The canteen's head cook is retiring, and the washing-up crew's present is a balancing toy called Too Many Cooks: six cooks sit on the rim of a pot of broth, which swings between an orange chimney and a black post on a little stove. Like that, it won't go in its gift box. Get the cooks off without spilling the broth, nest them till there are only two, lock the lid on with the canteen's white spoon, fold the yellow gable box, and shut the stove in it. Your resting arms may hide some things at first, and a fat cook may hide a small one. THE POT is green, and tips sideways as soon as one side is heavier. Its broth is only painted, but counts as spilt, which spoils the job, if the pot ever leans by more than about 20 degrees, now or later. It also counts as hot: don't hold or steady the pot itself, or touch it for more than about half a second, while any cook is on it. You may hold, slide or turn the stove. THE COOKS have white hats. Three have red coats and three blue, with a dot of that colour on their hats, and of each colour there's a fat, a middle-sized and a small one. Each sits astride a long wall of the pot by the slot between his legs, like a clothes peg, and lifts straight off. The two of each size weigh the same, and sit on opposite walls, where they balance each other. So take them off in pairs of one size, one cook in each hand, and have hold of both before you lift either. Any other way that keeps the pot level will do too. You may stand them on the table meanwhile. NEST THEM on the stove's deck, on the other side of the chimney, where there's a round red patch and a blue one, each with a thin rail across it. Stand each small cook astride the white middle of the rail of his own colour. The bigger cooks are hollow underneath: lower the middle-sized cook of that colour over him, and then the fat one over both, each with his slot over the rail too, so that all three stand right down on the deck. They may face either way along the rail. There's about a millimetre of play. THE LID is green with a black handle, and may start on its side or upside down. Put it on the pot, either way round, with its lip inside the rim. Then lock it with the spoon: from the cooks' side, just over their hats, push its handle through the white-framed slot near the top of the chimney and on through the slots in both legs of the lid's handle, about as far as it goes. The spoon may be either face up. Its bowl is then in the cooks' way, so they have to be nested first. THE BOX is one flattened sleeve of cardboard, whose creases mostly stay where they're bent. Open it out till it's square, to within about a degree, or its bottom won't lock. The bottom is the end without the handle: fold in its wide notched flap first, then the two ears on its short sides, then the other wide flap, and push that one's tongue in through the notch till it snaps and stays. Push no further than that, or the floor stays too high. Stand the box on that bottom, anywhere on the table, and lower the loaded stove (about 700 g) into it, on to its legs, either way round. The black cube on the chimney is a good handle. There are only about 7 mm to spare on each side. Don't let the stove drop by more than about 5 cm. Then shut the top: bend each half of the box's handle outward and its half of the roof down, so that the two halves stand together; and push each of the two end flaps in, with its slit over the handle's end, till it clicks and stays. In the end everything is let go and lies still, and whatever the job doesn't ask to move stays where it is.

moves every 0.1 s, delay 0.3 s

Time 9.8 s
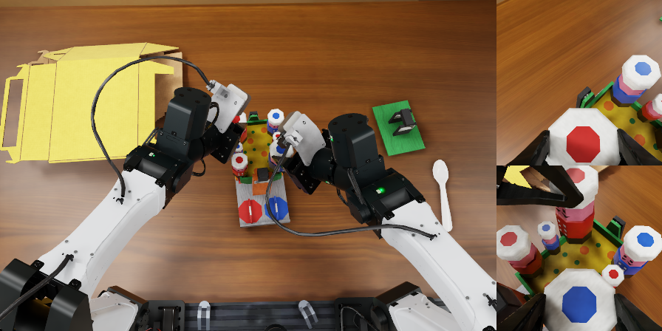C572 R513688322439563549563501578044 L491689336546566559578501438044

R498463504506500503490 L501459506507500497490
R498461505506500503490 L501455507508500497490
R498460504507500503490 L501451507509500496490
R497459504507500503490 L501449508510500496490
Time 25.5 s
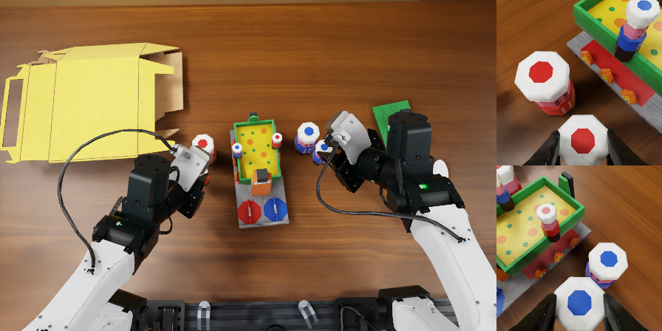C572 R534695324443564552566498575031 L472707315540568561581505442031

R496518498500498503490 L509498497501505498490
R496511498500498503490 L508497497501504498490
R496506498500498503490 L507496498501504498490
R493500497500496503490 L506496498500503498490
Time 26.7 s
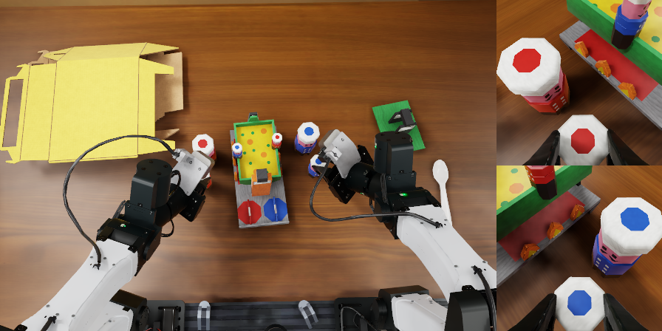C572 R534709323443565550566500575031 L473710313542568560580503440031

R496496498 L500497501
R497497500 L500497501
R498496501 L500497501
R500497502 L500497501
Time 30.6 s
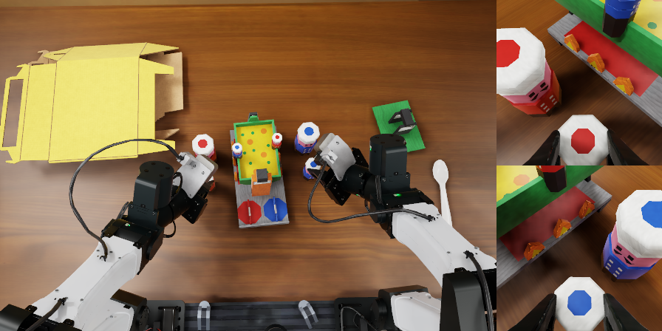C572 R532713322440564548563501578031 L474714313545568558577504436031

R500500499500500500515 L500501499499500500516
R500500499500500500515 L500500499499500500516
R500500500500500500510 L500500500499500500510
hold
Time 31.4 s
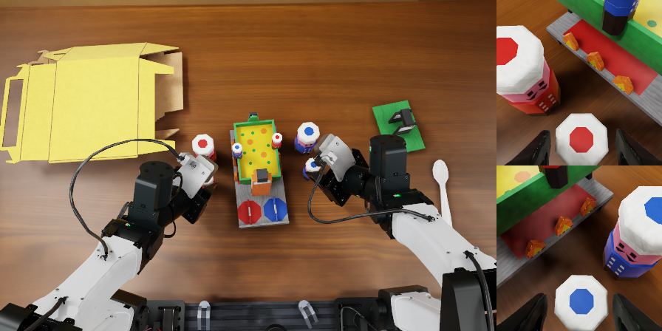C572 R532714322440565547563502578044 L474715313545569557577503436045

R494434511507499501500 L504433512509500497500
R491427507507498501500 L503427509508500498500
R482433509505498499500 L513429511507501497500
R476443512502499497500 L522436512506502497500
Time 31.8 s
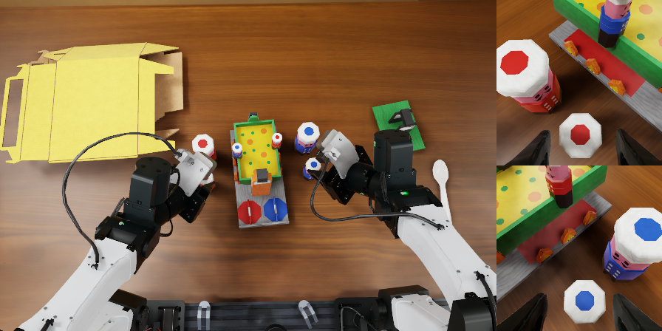C572 R532705321440565546563503578044 L474708312545570556577502436045

R462463514498502494496 L537456515505501496495
R453478517495504491500 L547471519504499495495
R461494518494506492500 L537494517501497496500
R476502521497508494500 L522507514499495498500
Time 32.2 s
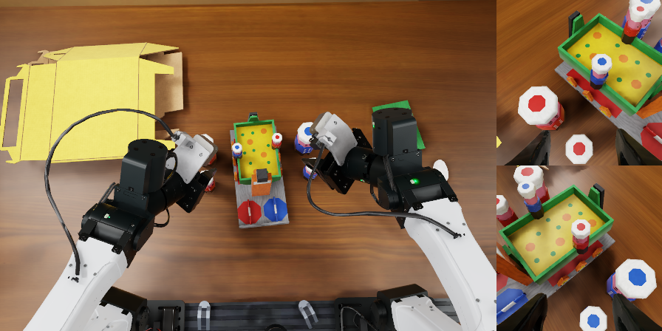C572 R523686322439567542557501582043 L480689315548567557575503434043

R492510518498509496500 L510509513500495499500
R496514514499507497500 L507510511501496500500
R498509512500505499500 L505508507
R499507508500504499500 L504509502
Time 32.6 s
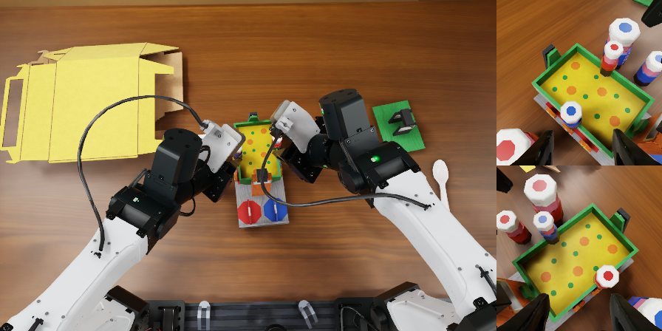C572 R513689324444575537557502582041 L489690319550566556574500433041

R503505507500504499500 L499506502500497501500
R507503507500505499500 L496503503500496500500
R506503506499505499500 L496501503500496500500
R504503505499504500500 L497501503500497500500
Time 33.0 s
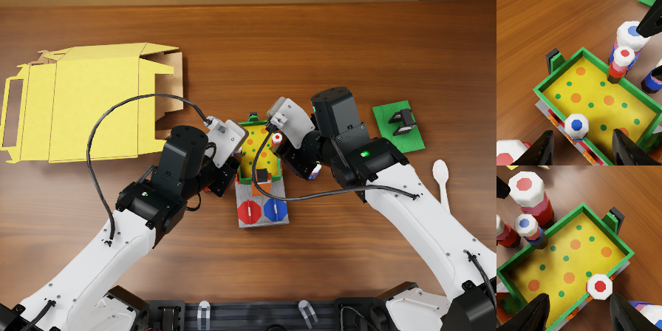C572 R512692327447575539560501580041 L490693321549565557576500435041

R504502505500504500500 L498501502
R504502505500503500500 L498501502
R504502504499503499500 L498501502
R504502504499503499500 L497501502
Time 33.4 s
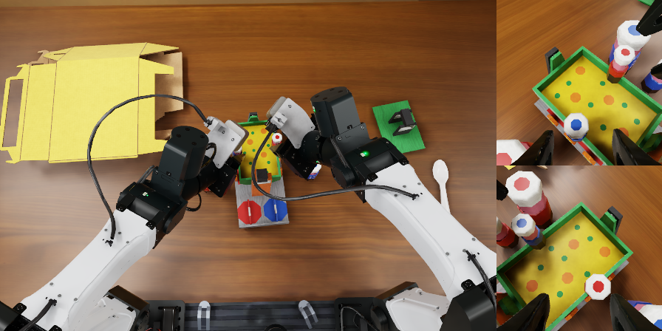C572 R512692327447575539560501580041 L490693321549565557576500435041

R503501504 L498501502
R502500503
R501499502
R500498501
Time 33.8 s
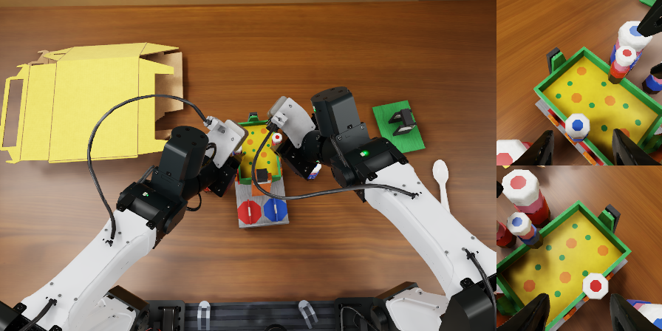C572 R513693328448576539561501579041 L490693321549565558576500435041

R500498501
R499498501
R499498501
R499497501
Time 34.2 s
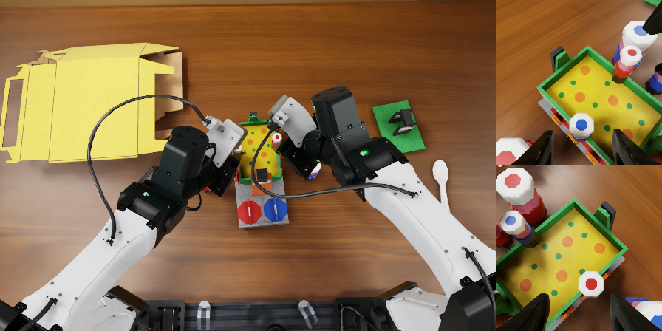C572 R513693328449576540563502578041 L489693322548565559577500437041

R499497501
R499497501
R499496502
R499497502
R499497501
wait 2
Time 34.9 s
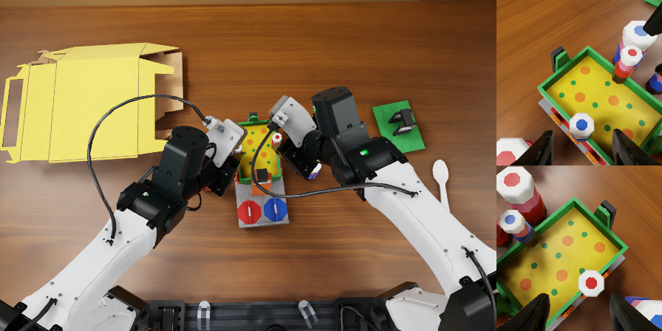C572 R513693328449576540563501578041 L489693322548565559577500437041

R499503502 L501504501
R498507504 L502507502
R498509505501501501500 L502511502
R499511505 L501512502
R500512502 L501510502
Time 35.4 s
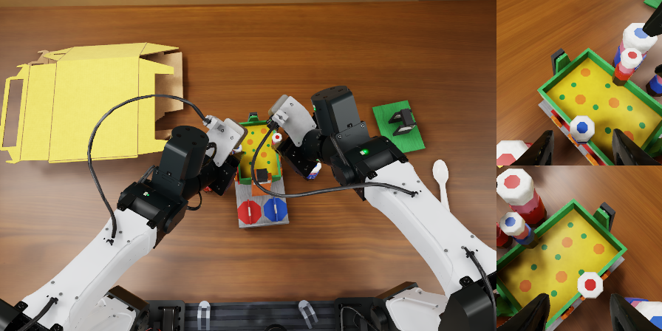C572 R513693329449576540563501578041 L490693322548565559577501437041

R501517499 L501509501
R502519499497501499500 L501509501
R502519498 L501509501
R503518496497501499500 L501507500
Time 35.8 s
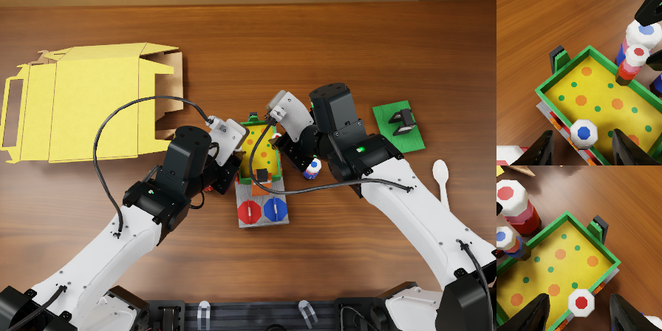C572 R512693332447574542563500578041 L491697324548565559577501437041

R504516494497500498500 L500504500
R504515494497500498500
R504514494497500498500
R504514494497500498500
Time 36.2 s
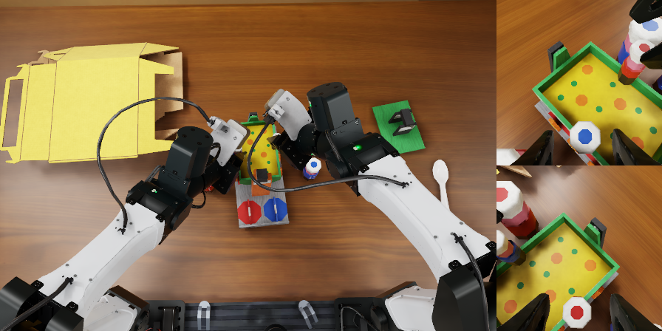C572 R511694333447573543563500578041 L491699324548565559577501437041

R504513494497500499500
R503511495
R502507497
R500503499
hold
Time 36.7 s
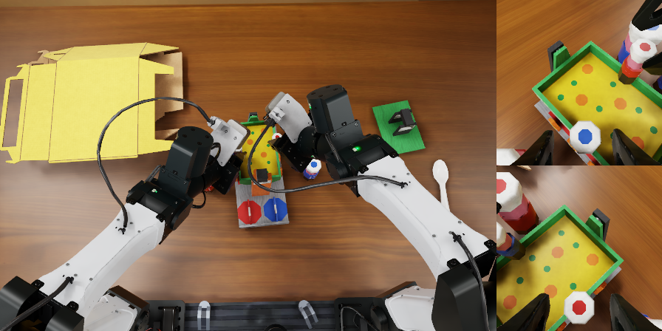C572 R512697332448575541563501577041 L491699324548565559577500437041

hold
hold
R500500499500500500470 L500500500500499501471
R500500499500500500470 L500500500500499501471
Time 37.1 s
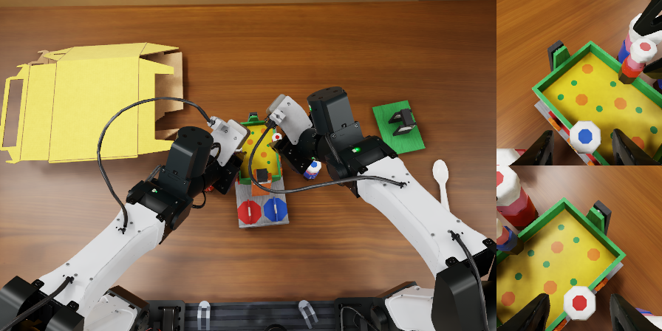C572 R512698331448575541563501577041 L491699324548565559577500437041

R500499499500500500486 L501500499500500500486
R499499500500500500493 L501500499500500500493
R499499500500500500493 L501500499500500500493
R500499500500500500493 L501500499500500500493
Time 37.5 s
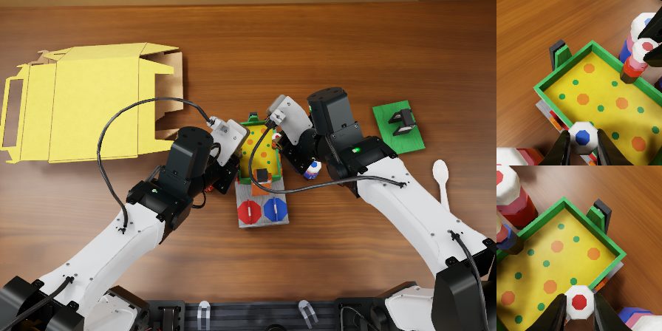C572 R512698331449575541564501577019 L490699324547565559578501437019

R498489502503500501490 L502490502503500499490
R497479505505500502490 L503479504505501498490
R497476505505500502490 L503476504505501498504
R497473505505500502490 L503474504505501498500
R497470505505500502490 L503469505505501497490
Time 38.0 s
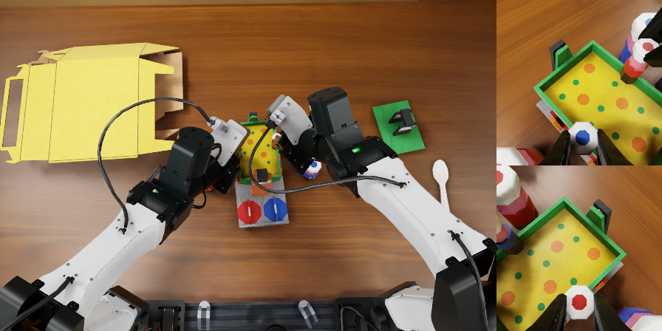C572 R512698331449575541564501577019 L491699324547565560578501438019

R497466506506500502490 L503466506506500497490
R497463507506500502490 L503462507506500497504
R496461507507500503490 L503459507506500496500
R496461507507500503490 L504457508507500496490
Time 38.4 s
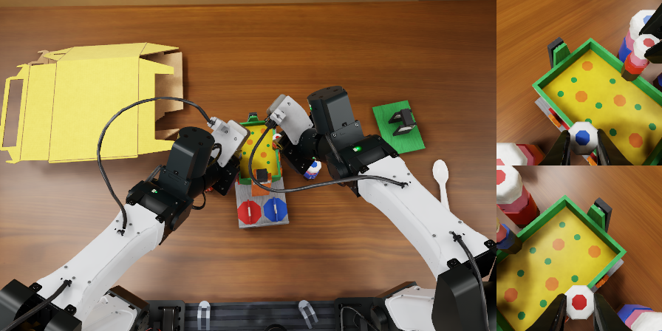C572 R512697331449576540563502577019 L490698323546567558578501437019

R497461506507500503490 L504457508507501496490
R497462506506500502490 L503458507507501496504
R497462506506500502490 L503459506507501496500
R510467496505501502490 L499459493507500499490
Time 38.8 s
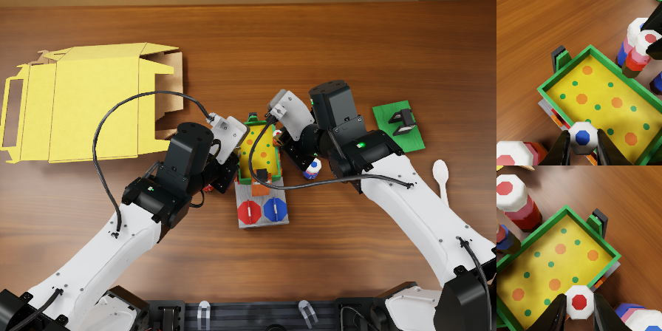C572 R512692331449576540563502577019 L490693323546567558578501438019

R523472486504502502490 L495459480506500503490
R519477467504501503490 L498470464506500502490
R508488450503498503490 L502480458506499499490
R505500444502497502490 L501498453504498498490
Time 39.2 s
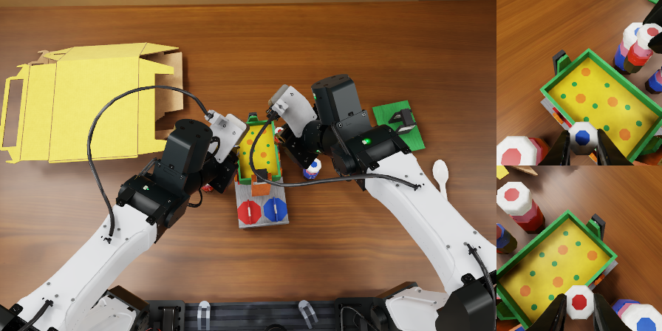C572 R514687330450576540564502576019 L489690320544569557578502437019

R507505448 L496516452501497499490
R524518465501501501490 L499522463501496498490
R537529478501503500490 L503522473501495497490
R538532486 L520516492501494497490
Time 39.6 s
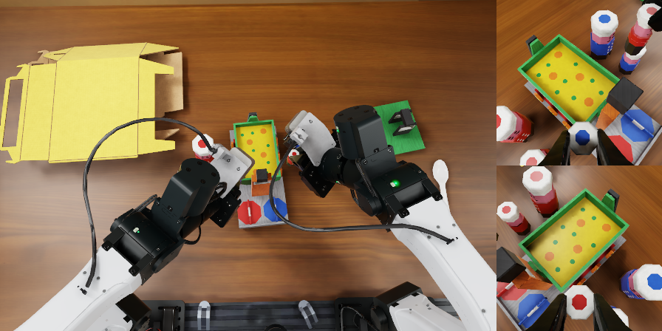C572 R520685313447574542563501577019 L491688302546568557575506434019

R529527489 L533509505501494497490
R516515492504495501490 L540508513501495498504
R510509493504494501490 L542507514500495499490
R504503495504494501490 L541498516503496495493
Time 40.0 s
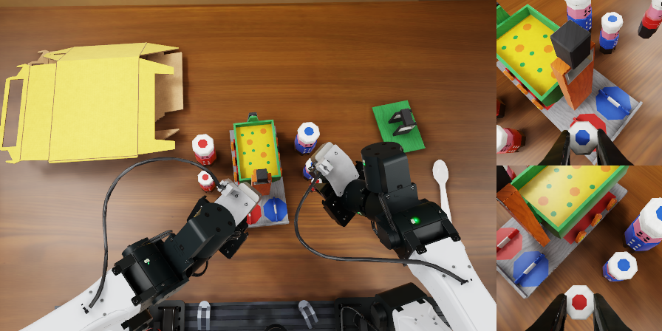C572 R532696307452576544569502573019 L496696295546567558575505434019

R501500497503495501490 L538496516504496494493
R496499496502495502490 L520504511503497496493
R493500496500494502490 L508509507502498497490
R493499496500495502490 L502505506502498497490
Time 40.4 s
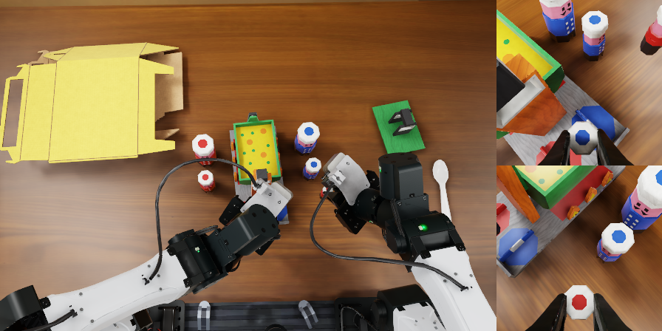C572 R537702305451576543567501574019 L509705298544569558576505436019

R494498498501496501490 L498508503
R495497498501497501490 L498505503
R496497499501497501490 L499500503
R496497499501498501490 L498498503
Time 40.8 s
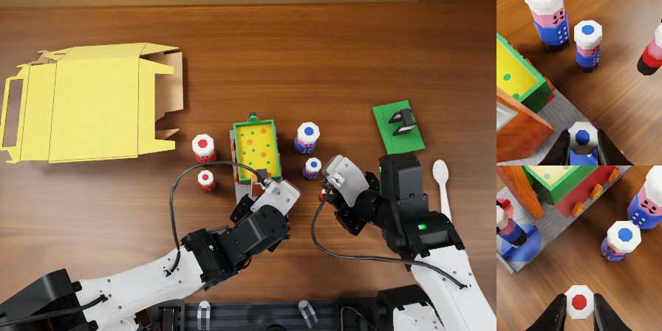C572 R536702304450576542566502575019 L512708299545567559577504437019

R496497499501498501490 L498498503
R496497499 L499498503501499499504
R496497499 L499498503
R497497500 L499498503501499499490
R499497500 L498499502
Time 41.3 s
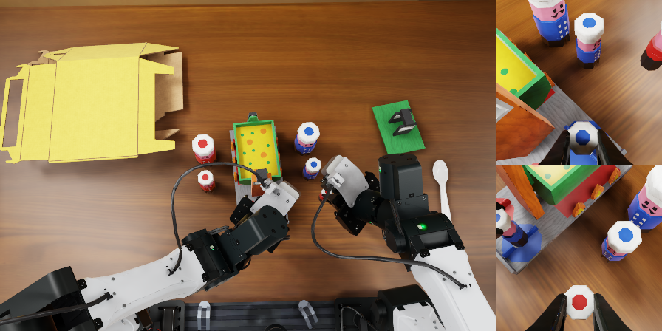C572 R536702304450576542566502576019 L512708299545567559577504437019

R499497501 L499498502
R500498501
R500498501 L500498501
R500498501 L500498501
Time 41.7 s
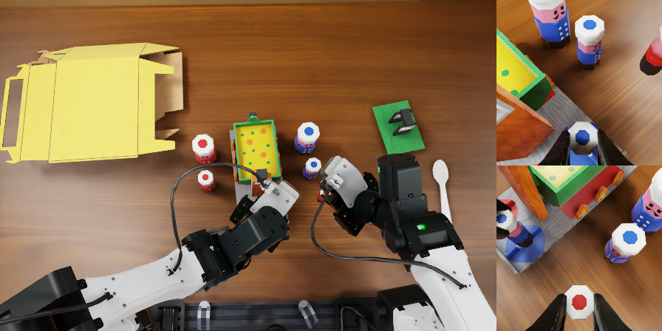C572 R536702304449576541565502576019 L512708299545566560577504437019

hold
L500499500500500500504
hold
L500498500500500500490
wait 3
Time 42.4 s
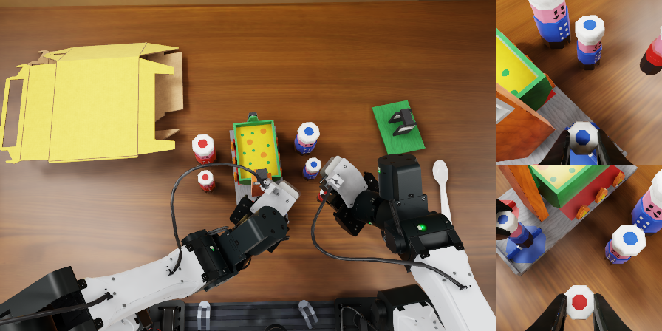C572 R535702304449575541564502576019 L512708299545566560577504437019

L500498501500500500504
L501498501
L501497501501500499490
L501497501
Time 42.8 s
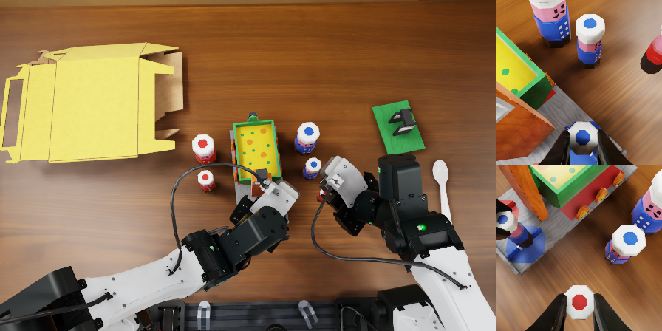C572 R535702304449575541564502576019 L512708299545567560577505437019

L501498501
hold
hold
L501500500500500500504
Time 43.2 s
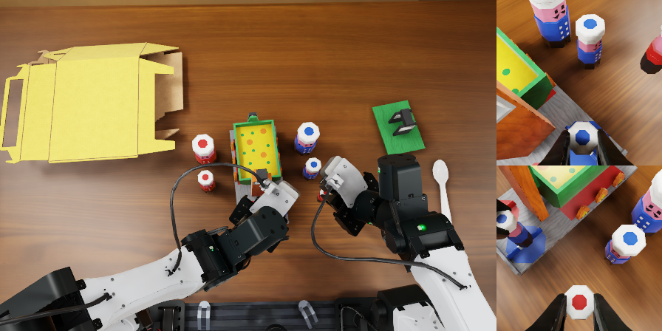C572 R535702304449575541564502576019 L512708299545567560577504437019

L500500500
L500500500500500500490
hold
hold
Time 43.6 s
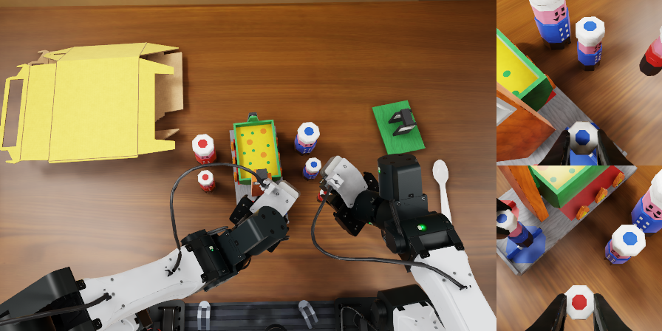C572 R535702304449575541564502576019 L512708299545566560578504437019

L500500500500500500504
L500500500500500500490
L499500500500500501493
L499502500499500501493
